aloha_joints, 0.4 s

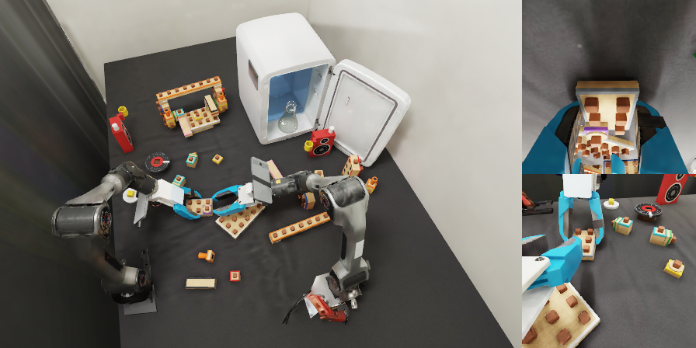R joints 3 112 -51 -85 -65 172, 259 79 67, -3 94 -34, 100 3 0, 41. L joints 75 96 -50 -38 54 70, 277 157 20, 2 -50 -87, 100 1 2, 61. Camera -191 -45 1030, 51 -3 -86, -3 -100 1
[1.302, 1.681, -0.865, -0.657, 0.949, 1.224, 0.46, 0.057, 1.949, -0.882, -1.485, -1.138, 3.004, 0.30]

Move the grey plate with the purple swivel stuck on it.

[1.303, 1.682, -0.849, -0.666, 0.947, 1.224, 0.16, 0.059, 1.961, -0.887, -1.478, -1.140, 2.991, 0.30]
